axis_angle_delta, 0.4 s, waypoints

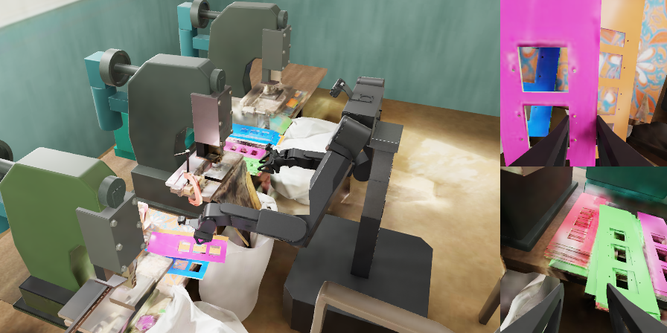R 427 -62 90, 89 12 -43, 21 -96 17, 45. L 467 465 69, 38 -8 -92, 31 -93 20, 27. Camera -181 1524 1246, 32 -76 -56, -92 -38 0

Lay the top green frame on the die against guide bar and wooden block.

right position: 2.0 -2.1 -1.5; rotation: 0.58 0.46 -0.67 11.4; gripper: 4.6
left position: 2.1 3.4 -2.4; rotation: 0.60 0.62 -0.50 9.3; gripper: 0.0
